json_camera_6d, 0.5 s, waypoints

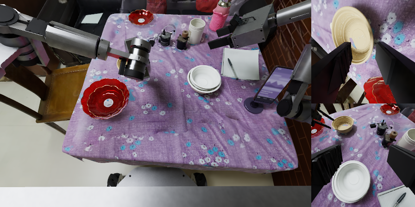R 232 -247 561, -64 -3 77, 53 -74 42, 72. L -92 -161 661, -19 -6 98, 31 94 11, 37. Base. Head 0 62. Camera 602, -1 -47 -88
{"right": {"position": [0.232, -0.247, 0.561], "rotation": [-0.556, -0.674, -0.487, 0.530, -0.739, 0.417], "gripper": 0.072}, "left": {"position": [-0.092, -0.161, 0.661], "rotation": [0.933, -0.324, 0.159, 0.308, 0.944, 0.114], "gripper": 0.037}, "base": [0.000, 0.000, 0.000], "head": [0.005, 1.081]}

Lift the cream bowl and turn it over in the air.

{"right": {"position": [0.231, -0.247, 0.561], "rotation": [-0.556, -0.674, -0.486, 0.530, -0.738, 0.417], "gripper": 0.072}, "left": {"position": [-0.094, -0.153, 0.708], "rotation": [0.932, -0.324, 0.160, 0.309, 0.944, 0.115], "gripper": 0.036}, "base": [0.000, 0.000, 0.000], "head": [0.005, 1.079]}
